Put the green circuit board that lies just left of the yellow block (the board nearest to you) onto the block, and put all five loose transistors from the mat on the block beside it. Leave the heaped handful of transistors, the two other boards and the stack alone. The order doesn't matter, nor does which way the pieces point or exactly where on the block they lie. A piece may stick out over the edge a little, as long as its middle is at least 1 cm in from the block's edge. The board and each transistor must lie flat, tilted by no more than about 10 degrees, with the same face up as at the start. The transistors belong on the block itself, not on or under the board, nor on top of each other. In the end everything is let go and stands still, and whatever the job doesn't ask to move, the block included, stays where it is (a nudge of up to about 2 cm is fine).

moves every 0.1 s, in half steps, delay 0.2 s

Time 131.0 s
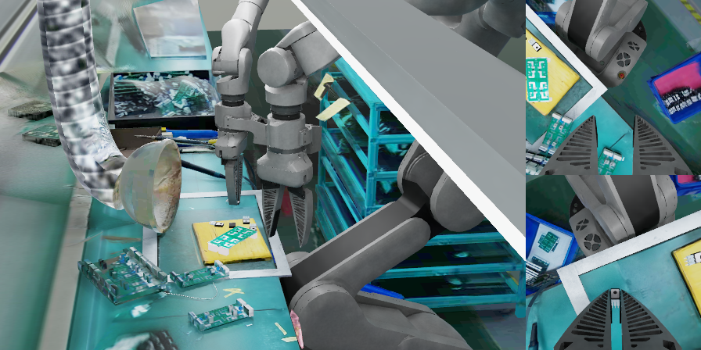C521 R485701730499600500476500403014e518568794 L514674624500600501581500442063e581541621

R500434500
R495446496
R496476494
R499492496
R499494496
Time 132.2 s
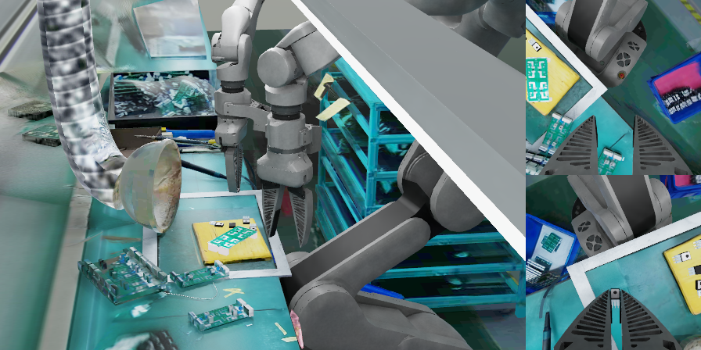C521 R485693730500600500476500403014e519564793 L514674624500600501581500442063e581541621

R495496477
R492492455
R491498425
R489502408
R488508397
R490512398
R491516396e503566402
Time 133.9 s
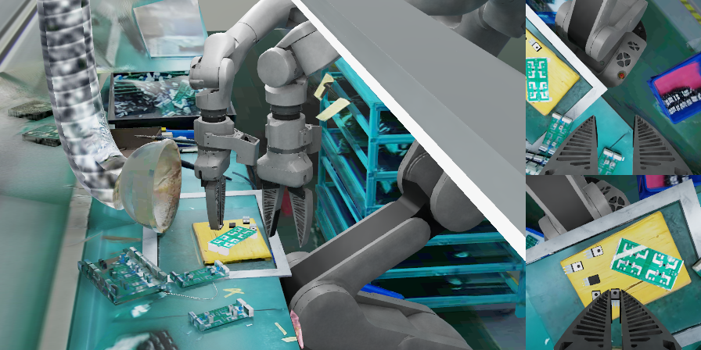C521 R477696682500600500475500403014e524591749 L514674624500600501581500442063e581541621

R499508502500498500509
R499508502
R499508502
R501508503
R500504500e501494496
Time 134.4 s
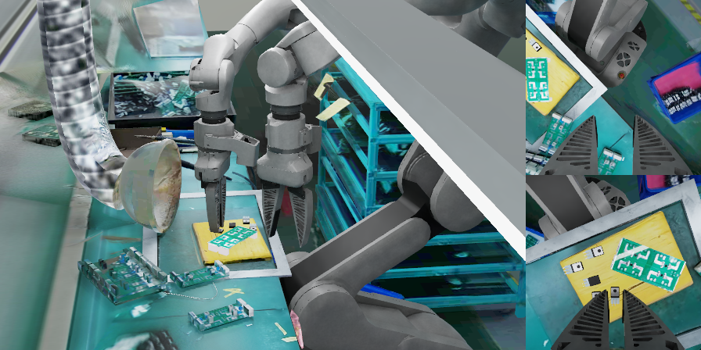C521 R477696682500600500476500403024e524591749 L514674624500600501581500442063e581541621

Re501492496
R497494497
hold
R496498501
R496500501
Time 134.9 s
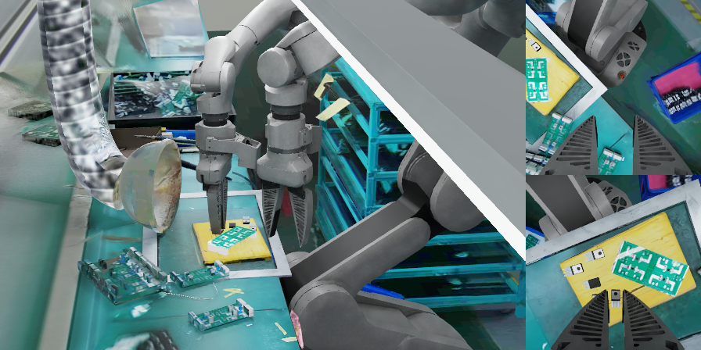C521 R477697682500600500477500403023e524591749 L514674624500600501581500442063e581541621

hold
hold
hold
R500488500
R500478500
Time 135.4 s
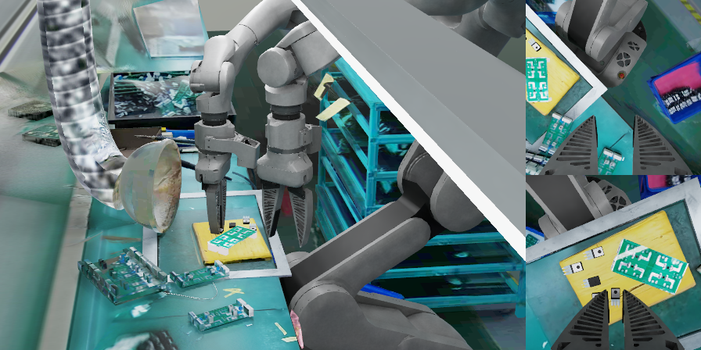C521 R477697682500600500476500403023e523589749 L514674624500600501581500442063e581541621

R498450506
R497430509
R491420514
R491422514
R490442516
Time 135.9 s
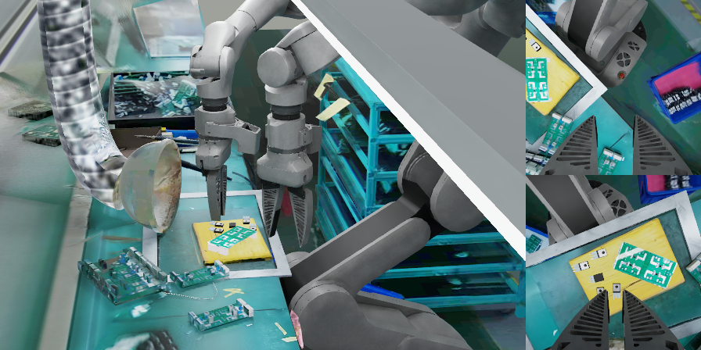C521 R477686683500600500477500403023e521582752 L514674624500600501581500442063e581541621

R491460514
R497480508e499476504
R499492502e501484498
R499496497
hold
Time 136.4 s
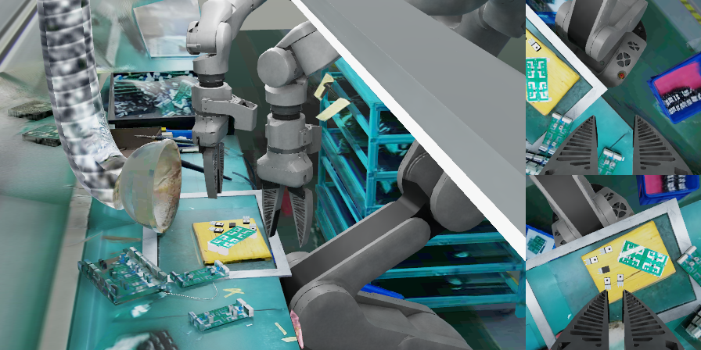C521 R476677686500600500476500403023e520574755 L514674624500600501581500442063e581541621

hold
hold
hold
hold
hold
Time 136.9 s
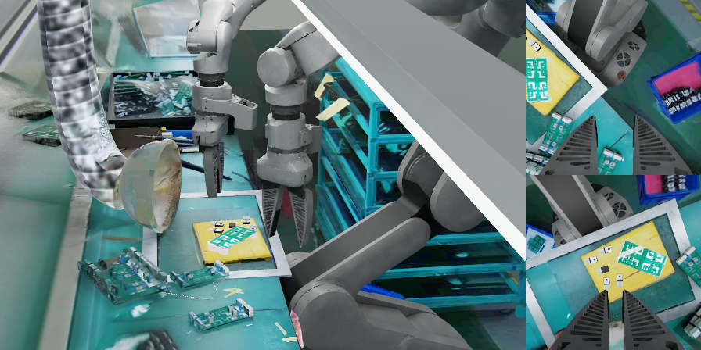C521 R475677686500600500476500403023e520573755 L514674624500600501581500442063e581541621

hold
hold
hold
hold
hold
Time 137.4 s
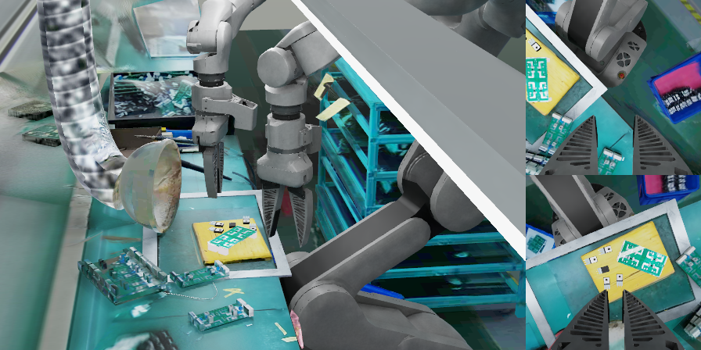C521 R475677686500600500476500403023e520573755 L514674624500600501581500442063e581541621

hold
hold
hold
hold
hold
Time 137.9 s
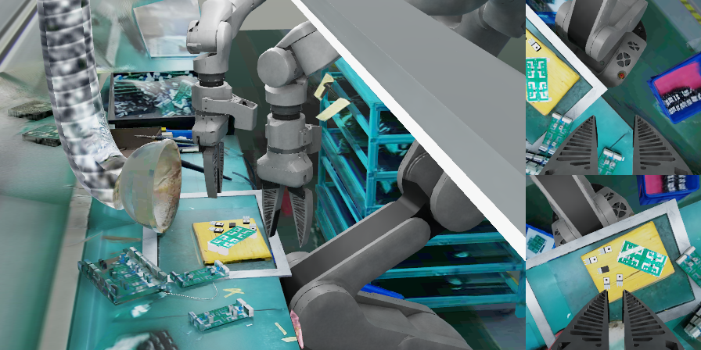C521 R475677686500600500476500403023e520573755 L514674624500600501581500442063e581541621

done
